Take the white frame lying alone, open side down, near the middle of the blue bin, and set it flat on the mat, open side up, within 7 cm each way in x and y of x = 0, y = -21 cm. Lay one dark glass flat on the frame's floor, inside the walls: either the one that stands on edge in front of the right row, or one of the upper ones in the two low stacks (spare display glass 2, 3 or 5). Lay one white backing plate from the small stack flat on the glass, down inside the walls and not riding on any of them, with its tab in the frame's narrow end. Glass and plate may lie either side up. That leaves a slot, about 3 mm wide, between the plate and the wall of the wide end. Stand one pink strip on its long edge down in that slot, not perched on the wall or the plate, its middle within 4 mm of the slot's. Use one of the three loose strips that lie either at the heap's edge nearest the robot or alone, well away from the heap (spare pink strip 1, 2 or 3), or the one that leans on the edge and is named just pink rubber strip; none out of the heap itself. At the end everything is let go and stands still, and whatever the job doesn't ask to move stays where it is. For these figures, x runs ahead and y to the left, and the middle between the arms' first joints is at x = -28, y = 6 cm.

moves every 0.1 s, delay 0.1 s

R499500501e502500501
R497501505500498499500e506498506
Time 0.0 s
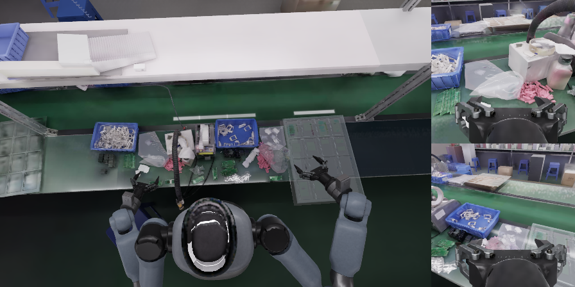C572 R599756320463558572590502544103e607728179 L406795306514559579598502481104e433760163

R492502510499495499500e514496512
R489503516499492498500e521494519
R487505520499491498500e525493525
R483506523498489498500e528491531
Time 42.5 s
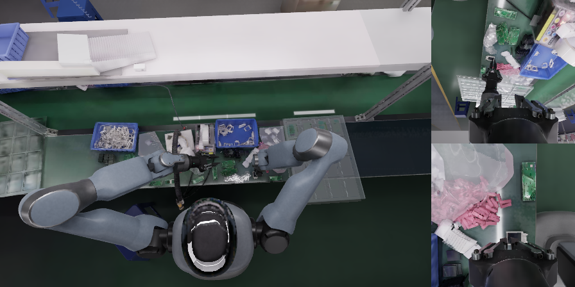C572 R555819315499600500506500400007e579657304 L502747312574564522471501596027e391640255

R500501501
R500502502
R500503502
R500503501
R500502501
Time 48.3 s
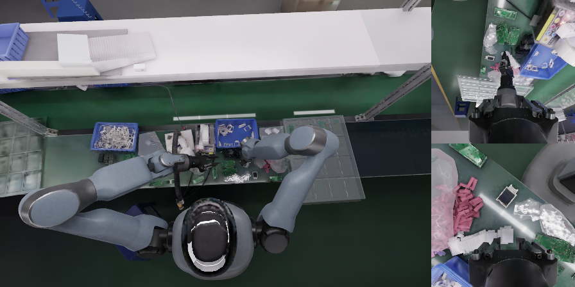C572 R540818326500600500425500434030e577662309 L502747312574564522471501596027e391640255

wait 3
R500501500
R500503500
R500504500
R500504500
R500503501
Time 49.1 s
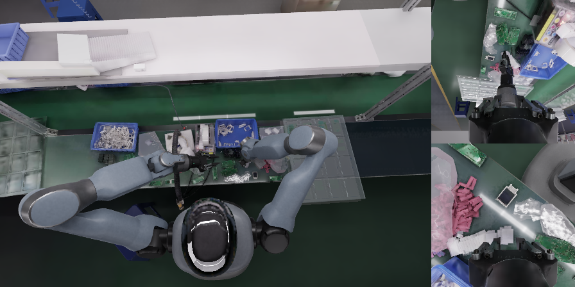C572 R540819326500600500425500434030e577663309 L502747312574564522471501596027e391640255

Re495498501
Re495497501
hold
hold
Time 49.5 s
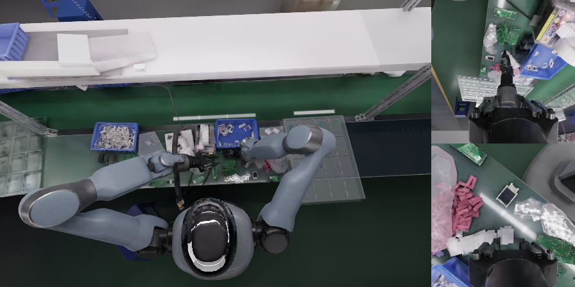C572 R540820326500600500425500434030e575663310 L502747312574564522471501596027e391640255

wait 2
R500499500
R500499500500500501494
R500500500500500500494
R501500499500500500489
R500500499500500500492
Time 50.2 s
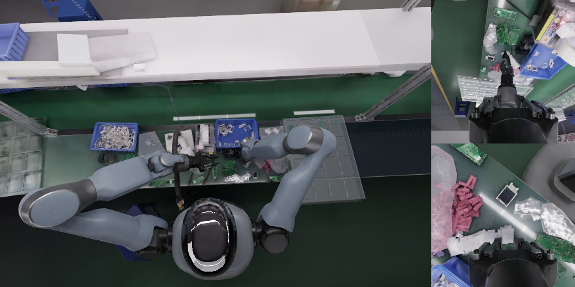C572 R540819326500600500425500434025e576663310 L502747312574564522471501596027e391640255

R500500499500500500495
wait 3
R500500500500500500506
hold
R501496499
R502493498
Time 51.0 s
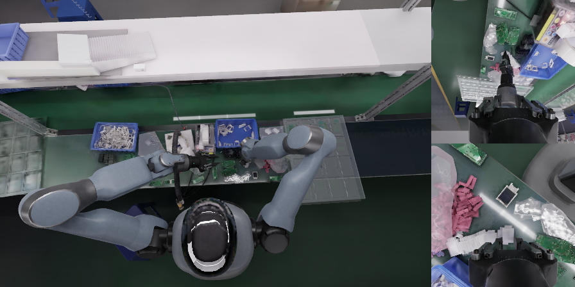C572 R540819326500600500425500434023e576662309 L502747312574564522471501596027e391640255

R506488494500503500500
R509485491501506500500
R515490488503518501500
R519497485504528502500
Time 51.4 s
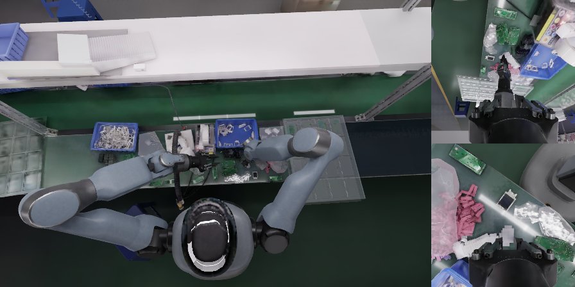C572 R543815324499600502419501441023e580659305 L502747312574564522471501596027e391640255

R522500482503530502500
R521500483504530502500
R519502484504527501500
R516504483503523501500
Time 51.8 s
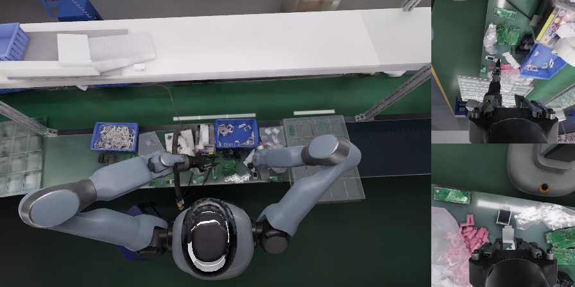C572 R551814319499600510402501481023e591659299 L502747312574564522471501596027e391640255

R508506487501512501500
R502508489499503501500
R500506493
R500504495
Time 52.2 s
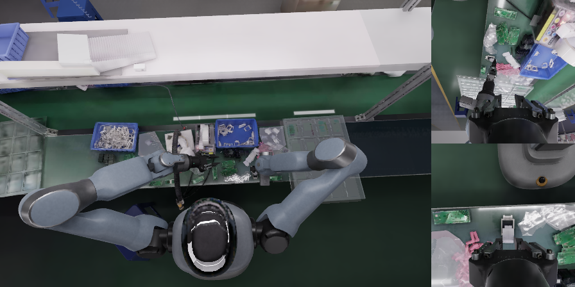C572 R554817315499599511400500497023e596661297 L502747312574564522471501596027e391640255

R500502497
R500501498
hold
hold
